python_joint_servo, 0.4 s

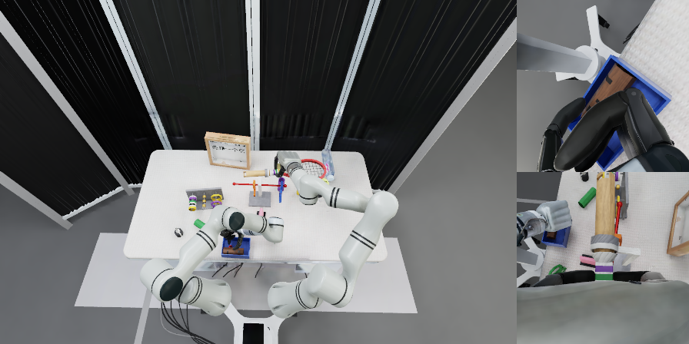R joints 74 -48 49 -109 51 54 -84, 467 -85 316, -10 58 -81, 99 13 -3, 19, tips -15 99 106, -32 117 133, -29 87 77, -41 86 60, -60 81 54. L joints -122 -112 -13 -52 -101 89 93, 246 99 60, -55 1 -83, 72 52 -47, 40, tips 18 91 116, 42 124 140, 36 84 80, 49 85 63, 64 81 53. Camera -173 -37 1255, 56 2 -83, 3 -100 -1
right.servo_j([1.283, -0.845, 0.854, -1.907, 0.883, 0.938, -1.461])
right.gripper.move(0.019)
right.move_thumb(-0.015, 0.099, 0.106)
right.move_index(-0.032, 0.117, 0.133)
right.move_middle(-0.029, 0.087, 0.077)
right.move_ring(-0.041, 0.086, 0.060)
right.move_little(-0.060, 0.081, 0.054)
left.servo_j([-2.136, -1.957, -0.235, -0.909, -1.763, 1.552, 1.623])
left.gripper.move(0.040)
left.move_thumb(0.018, 0.091, 0.116)
left.move_index(0.042, 0.124, 0.140)
left.move_middle(0.036, 0.084, 0.080)
left.move_ring(0.049, 0.085, 0.063)
left.move_little(0.064, 0.081, 0.053)

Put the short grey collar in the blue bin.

right.gripper.move(0.000)
left.servo_j([-2.143, -1.946, -0.240, -0.870, -1.770, 1.569, 1.671])
left.gripper.move(0.046)
left.move_thumb(0.018, 0.092, 0.116)
